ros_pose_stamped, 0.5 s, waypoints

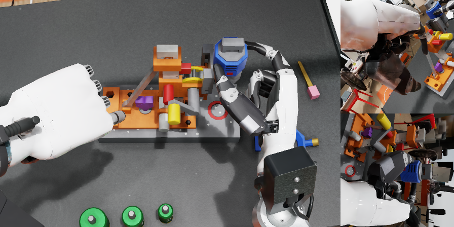R 396 -87 209, 79 59 15, 59 -80 2, 42, tips 11 76 185, 0 133 184, -11 82 116, -28 85 117, -46 87 119. L 313 113 216, 25 2 -97, -32 94 -6, 60, tips 6 -64 187, -4 -142 182, -16 -83 118, -33 -83 117, -51 -87 118. Camera 94 36 769, 39 -5 -92, -14 -99 0
right_pose: {position: {x: 0.3962, y: -0.0866, z: 0.2093}, orientation: {x: -0.615, y: -0.210, z: -0.724, w: 0.231}}
right_gripper: {position: 0.0418}
right_thumb: {thumb_x: 0.0107, thumb_y: 0.0758, thumb_z: 0.1846}
right_index: {index_x: -0.0003, index_y: 0.1331, index_z: 0.1839}
right_middle: {middle_x: -0.0107, middle_y: 0.0824, middle_z: 0.1163}
right_ring: {ring_x: -0.0281, ring_y: 0.0848, ring_z: 0.1171}
right_little: {little_x: -0.0460, little_y: 0.0872, little_z: 0.1190}
left_pose: {position: {x: 0.3135, y: 0.1133, z: 0.2159}, orientation: {x: -0.167, y: 0.978, z: -0.010, w: 0.125}}
left_gripper: {position: 0.0602}
left_thumb: {thumb_x: 0.0059, thumb_y: -0.0635, thumb_z: 0.1872}
left_index: {index_x: -0.0037, index_y: -0.1420, index_z: 0.1823}
left_middle: {middle_x: -0.0156, middle_y: -0.0832, middle_z: 0.1176}
left_ring: {ring_x: -0.0330, ring_y: -0.0833, ring_z: 0.1168}
left_little: {little_x: -0.0508, little_y: -0.0871, little_z: 0.1180}

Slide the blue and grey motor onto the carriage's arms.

right_pose: {position: {x: 0.3961, y: -0.0886, z: 0.1993}, orientation: {x: -0.617, y: -0.208, z: -0.723, w: 0.232}}
right_gripper: {position: 0.0000}
right_thumb: {thumb_x: 0.0108, thumb_y: 0.0753, thumb_z: 0.1847}
right_index: {index_x: -0.0003, index_y: 0.1327, index_z: 0.1839}
left_pose: {position: {x: 0.3133, y: 0.1135, z: 0.2157}, orientation: {x: -0.167, y: 0.978, z: -0.009, w: 0.125}}
left_gripper: {position: 0.0657}
left_thumb: {thumb_x: 0.0059, thumb_y: -0.0638, thumb_z: 0.1872}
left_index: {index_x: -0.0037, index_y: -0.1412, index_z: 0.1823}
